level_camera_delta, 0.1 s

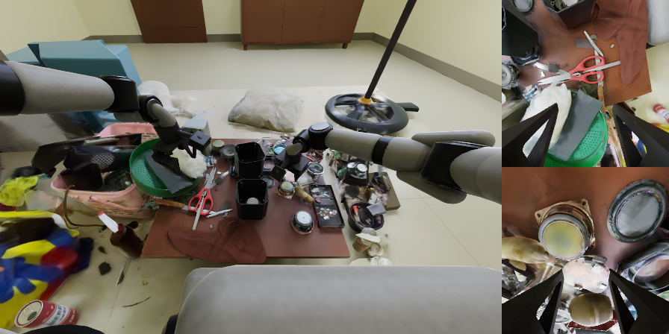R 153 547 493, 4 100 5, -75 0 66, 61. L -191 397 400, 16 99 -6, -35 0 -94, 75. Base. Camera 578, 0 72 70, 100 -1 0

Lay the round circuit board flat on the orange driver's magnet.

R494453499502512501489 L500500500500500500501 B500500500
